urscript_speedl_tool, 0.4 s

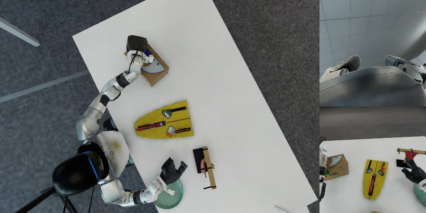R 80 847 -217, 28 -72 63, 85 49 18, 39, tips -25 58 123, -25 111 123, -53 48 55. L -100 908 315, 0 100 4, 34 -4 94, 2, tips 21 77 118, 25 96 115, 58 47 55. Camera 1049, 0 100 4, 100 0 0

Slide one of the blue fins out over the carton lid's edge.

speedl(in_tool([0.000, 0.000, 0.000, 0.00, 0.00, 0.00]), a=5) # right
rq_move(159) # right
set_thumb([0.000, 0.000, 0.000]) # right
set_index([0.000, 0.000, 0.000]) # right
set_middle([0.000, 0.000, 0.000]) # right
speedl(in_tool([0.000, -0.003, 0.038, -0.01, -0.01, 0.00]), a=5) # left
rq_move(240) # left
set_thumb([0.000, 0.000, 0.000]) # left
set_index([0.000, 0.000, 0.000]) # left
set_middle([0.000, 0.000, 0.000]) # left
